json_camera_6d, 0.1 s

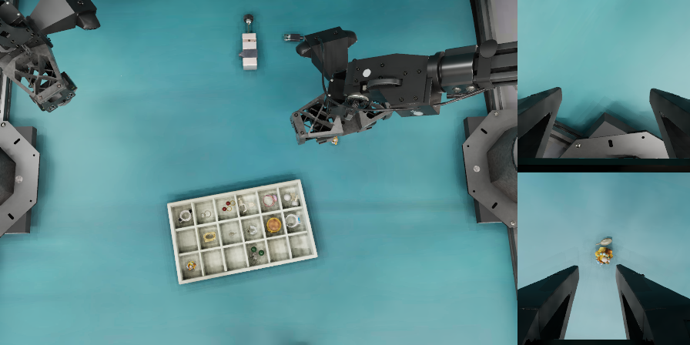R 128 -71 780, 0 20 98, 96 -28 6, 25. L -328 -143 727, -1 21 98, 61 78 -16, 63. Camera 794, 0 -20 -98
{"right": {"position": [0.128, -0.071, 0.780], "rotation": [-0.289, -0.938, 0.192, 0.957, -0.283, 0.060], "gripper": 0.025}, "left": {"position": [-0.328, -0.143, 0.727], "rotation": [0.796, -0.591, 0.130, 0.605, 0.780, -0.159], "gripper": 0.063}}

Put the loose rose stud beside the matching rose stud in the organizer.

{"right": {"position": [0.133, -0.066, 0.788], "rotation": [-0.291, -0.934, 0.205, 0.956, -0.289, 0.039], "gripper": 0.026}, "left": {"position": [-0.328, -0.143, 0.727], "rotation": [0.796, -0.591, 0.130, 0.605, 0.780, -0.159], "gripper": 0.063}}
